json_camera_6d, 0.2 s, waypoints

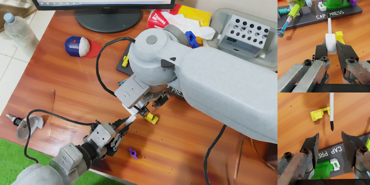R 32 24 744, 0 29 96, -70 -68 21, 33. L -29 83 755, 62 -42 66, 69 68 -22, 15. Camera 842, 0 -31 -95
{"right": {"position": [0.032, 0.024, 0.744], "rotation": [-0.716, 0.669, -0.201, -0.698, -0.684, 0.213], "gripper": 0.033}, "left": {"position": [-0.029, 0.083, 0.755], "rotation": [0.357, -0.598, -0.717, 0.695, 0.684, -0.224], "gripper": 0.015}}

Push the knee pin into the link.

{"right": {"position": [0.029, 0.035, 0.750], "rotation": [-0.681, 0.721, -0.130, -0.730, -0.654, 0.199], "gripper": 0.050}, "left": {"position": [-0.066, 0.074, 0.754], "rotation": [0.358, -0.597, -0.718, 0.696, 0.683, -0.221], "gripper": 0.000}}
